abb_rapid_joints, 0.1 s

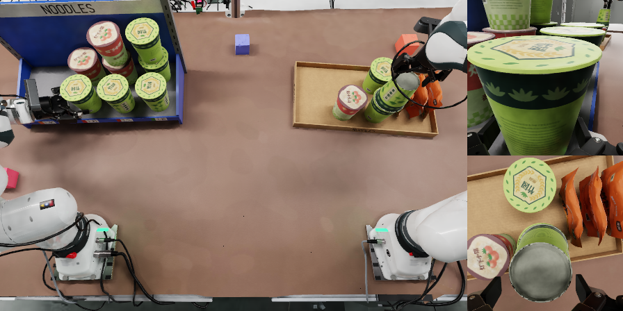R joints 28 -18 -28 -140 -8 124 20, 448 -529 242, 1 1 -100, -25 -97 -1, 90. L joints 19 28 16 -131 -76 95 160, 473 569 98, 35 -89 -30, -93 -37 0, 89. Camera -91 13 1034, 35 1 -94, 0 -100 -1
T_ROB_R: MoveAbsJ [27.6,-17.5,-27.8,-139.8,-8.2,124.3,20.2], vmax, fine, tool0;
T_ROB_R: g_MoveTo 89.8;
T_ROB_L: MoveAbsJ [18.7,28.2,16.0,-131.1,-75.8,95.4,159.5], vmax, fine, tool0;
T_ROB_L: g_MoveTo 89.5;

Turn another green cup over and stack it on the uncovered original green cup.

T_ROB_R: MoveAbsJ [28.0,-13.3,-28.8,-139.2,-7.3,126.9,19.0], vmax, fine, tool0;
T_ROB_L: MoveAbsJ [20.5,25.7,18.3,-133.9,-75.5,95.2,159.2], vmax, fine, tool0;
T_ROB_L: g_MoveTo 89.8;
